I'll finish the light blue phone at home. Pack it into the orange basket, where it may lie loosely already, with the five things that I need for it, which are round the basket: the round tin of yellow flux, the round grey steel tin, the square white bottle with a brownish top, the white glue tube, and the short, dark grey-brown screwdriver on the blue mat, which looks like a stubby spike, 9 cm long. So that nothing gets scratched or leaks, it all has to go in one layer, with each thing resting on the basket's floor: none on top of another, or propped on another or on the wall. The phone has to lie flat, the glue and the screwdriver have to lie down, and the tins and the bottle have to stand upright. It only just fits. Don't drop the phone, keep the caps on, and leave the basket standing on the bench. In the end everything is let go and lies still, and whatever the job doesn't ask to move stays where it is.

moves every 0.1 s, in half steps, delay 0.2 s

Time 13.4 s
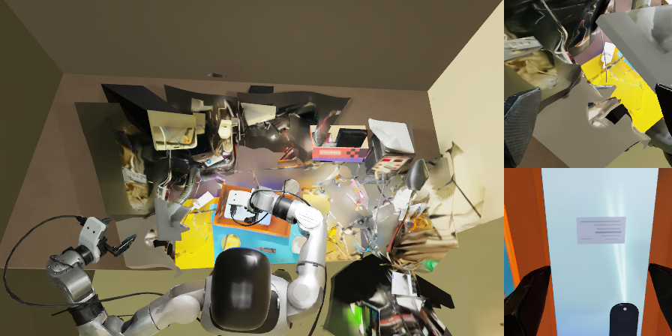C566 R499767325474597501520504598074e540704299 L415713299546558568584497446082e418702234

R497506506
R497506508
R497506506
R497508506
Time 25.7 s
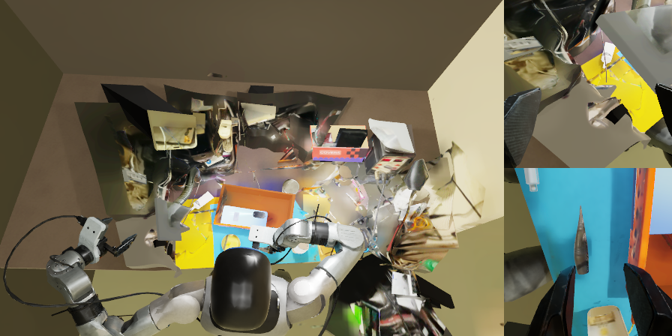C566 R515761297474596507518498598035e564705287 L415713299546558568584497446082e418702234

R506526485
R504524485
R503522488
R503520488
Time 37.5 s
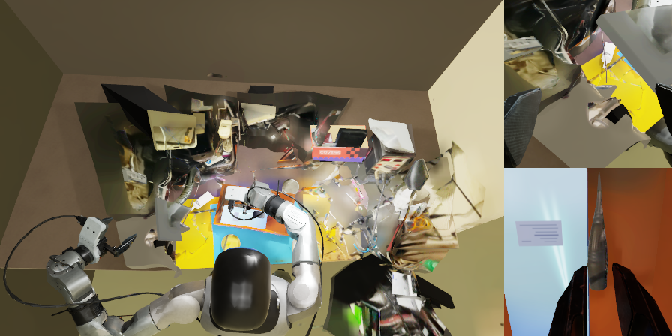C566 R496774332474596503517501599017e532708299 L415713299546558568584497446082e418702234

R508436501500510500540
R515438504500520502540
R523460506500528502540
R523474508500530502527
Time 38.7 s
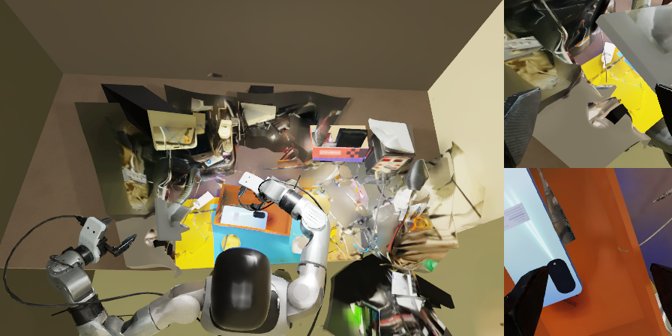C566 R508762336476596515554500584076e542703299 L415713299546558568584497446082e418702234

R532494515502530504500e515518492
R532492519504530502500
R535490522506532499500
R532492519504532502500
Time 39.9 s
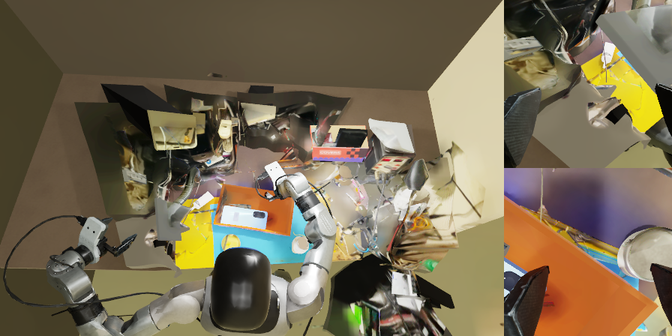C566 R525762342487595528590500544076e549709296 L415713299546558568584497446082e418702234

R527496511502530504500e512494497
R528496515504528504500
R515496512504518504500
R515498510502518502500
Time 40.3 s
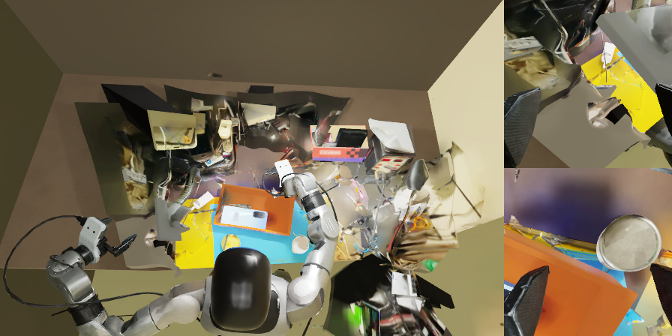C566 R531762344492595531596500527076e550709295 L415713299546558568584497446082e418702234

R517500510502520502500
R517502510502520502500
R513502511502518504500
R511500511502516504500
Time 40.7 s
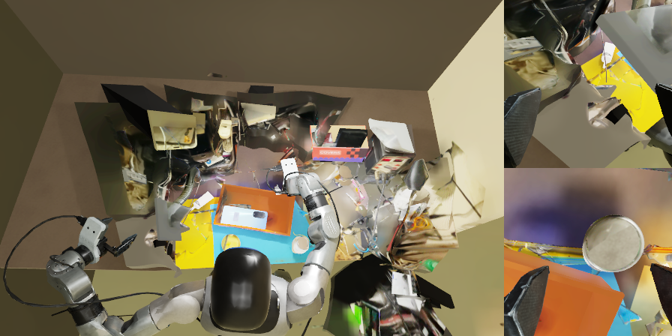C566 R535763346496594533599499515076e551710295 L415713299546558568584497446082e418702234

R507504507502512504500
R503508506502508502500
R498508504
R499506506502504502500
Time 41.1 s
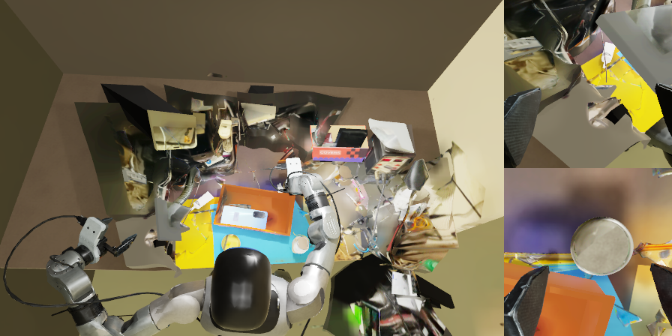C566 R537764346498594533600500506076e551710295 L415713299546558568584497446082e418702234

R503508506
R503508506502504500500
R504510504
R504510504502504498500
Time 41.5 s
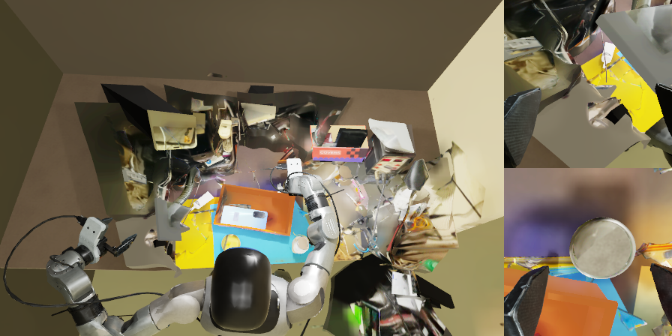C566 R537765347497594533600502503076e550711294 L415713299546558568584497446082e418702234

R505508506
R505508506504504498500
R505508506
R503508506504504500500
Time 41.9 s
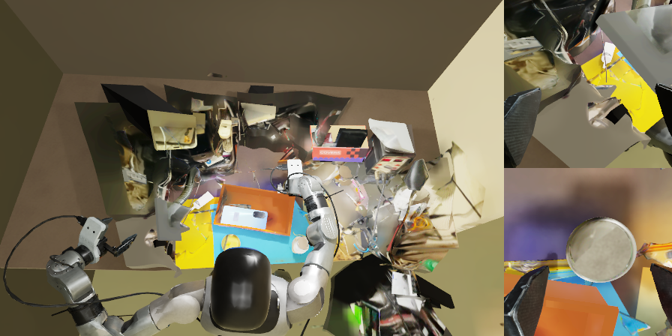C566 R538768347498594533600502500076e550712294 L415713299546558568584497446082e418702234

R501504508
R503504506
R502500504
hold
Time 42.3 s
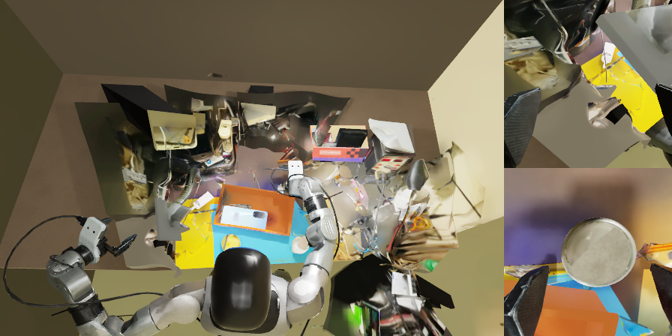C566 R538769347499594534600502498076e550713294 L415713299546558568584497446082e418702234

R500498504
R498496504
R498496504
R498496504
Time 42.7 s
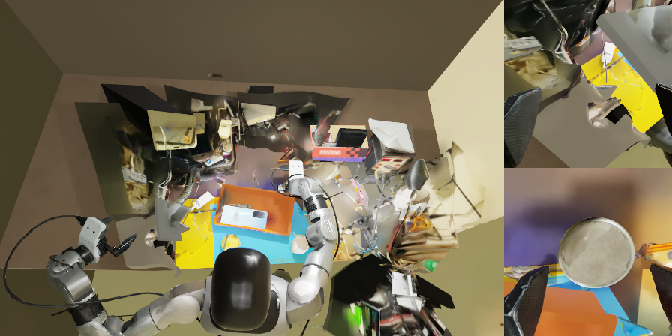C566 R539770347499594534600502497076e550713294 L415713299546558568584497446082e418702234

R500496504
hold
hold
hold
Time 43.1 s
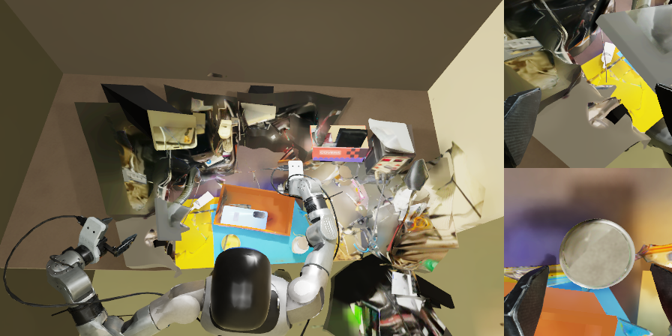C566 R538769347499594535600501498076e550713294 L415713299546558568584497446082e418702234

hold
R499500506498518500500
R497502510496534500500
R497514506496530502500
R498526502498516502500
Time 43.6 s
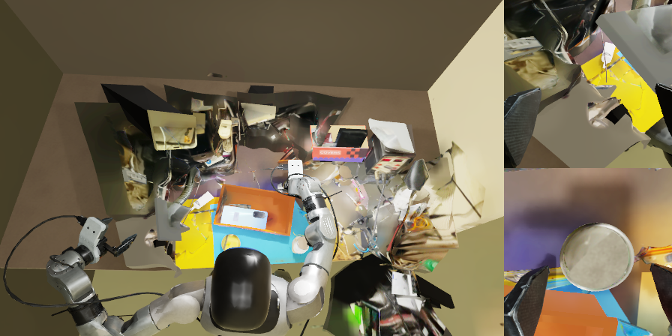C566 R538769348502594535600500494076e549713295 L415713299546558568584497446082e418702234

R500526500
R500528496
R504520498
R502518496
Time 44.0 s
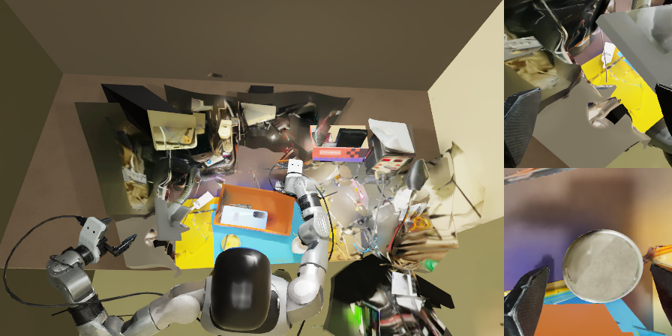C566 R538772349505594534599501484076e545713296 L415713299546558568584497446082e418702234

R504514496498500500471
R500506498498500500471
R502506496498500500482
R500504496498500498490
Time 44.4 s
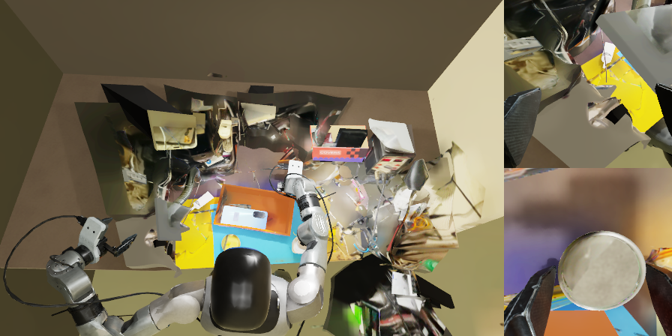C566 R538774349504594534599501483065e544714296 L415713299546558568584497446082e418702234

R498504496498498500490
R500504496498500500490
R500496500
R501488506
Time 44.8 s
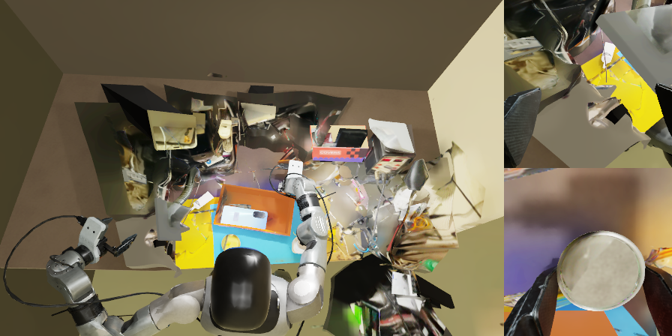C566 R538774349504594534599501483058e543713296 L415713299546558568584497446082e418702234

R503468510
R503450512
R505434506
R502422502
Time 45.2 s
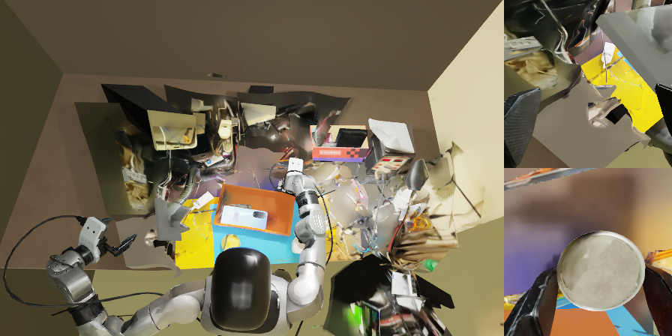C566 R538771351504594533599501483058e542711297 L415713299546558568584497446082e418702234

R490438497500482504490
R481460492500464504490
R484482486500454502490
R484492484500452500490
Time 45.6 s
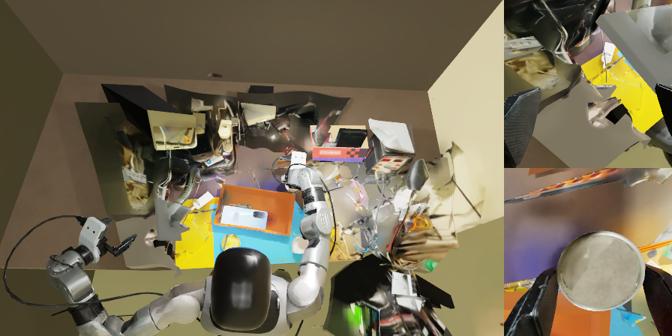C566 R539760351504594533599501488058e546707297 L415713299546558568584497446082e418702234

R484498482500452500490
R488502477500454498490
R487500475500454498490
R483498476500452500490
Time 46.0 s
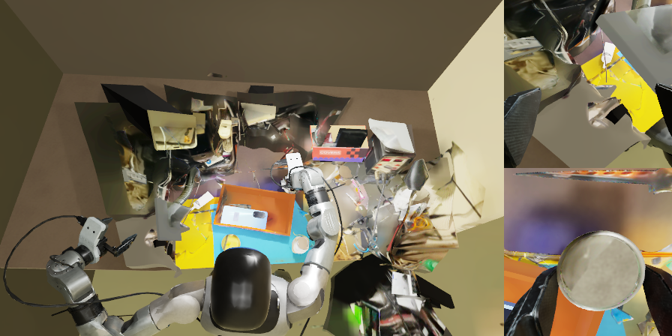C566 R537759348493594533599502515058e550705296 L415713299546558568584497446082e418702234

R487498473500452500490
R487500473500454500490
R485498475502454500490
R481500474502454502490
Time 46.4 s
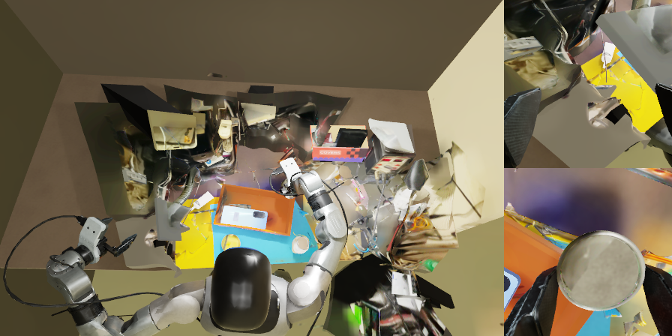C566 R535759344486594530592501539058e554705294 L415713299546558568584497446082e418702234

R483498476502454502490
R479496474502454502490
R483496474502454500490
R483492476504454502490
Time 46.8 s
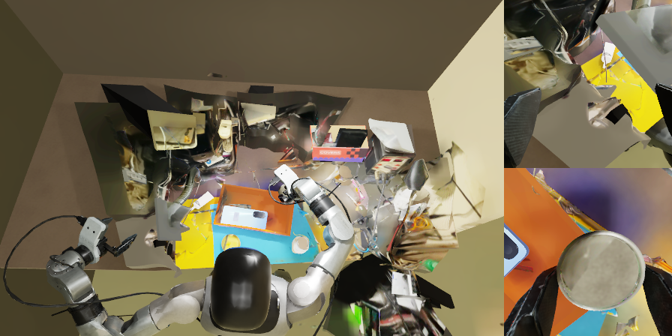C566 R532759338477594523576502565058e558703292 L415713299546558568584497446082e418702234

R482494478504454502490
R482494478504454502490
R482492478502454502490
R484492478502454502490
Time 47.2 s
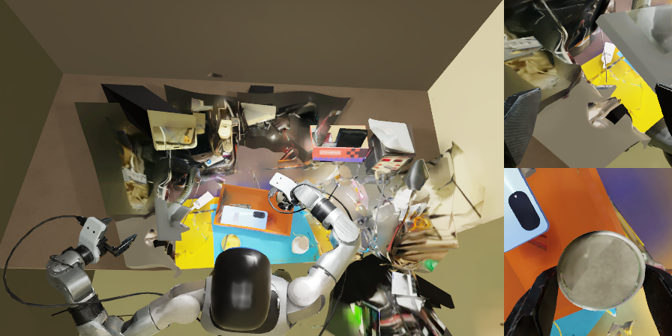C566 R530760333472595517558502582058e561701290 L415713299546558568584497446082e418702234

R484492478504454502490e511502491
R484494478504454504490e509504491
R482492482504454504490
R484490484504454504490
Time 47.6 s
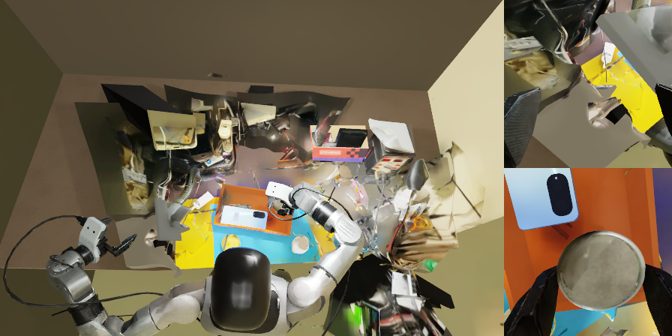C566 R526760327468594506529503596058e563700289 L415713299546558568584497446082e418702234

R486492481504454502490
R486492481504454502490
R486492483504454502490
R488494483502454502490
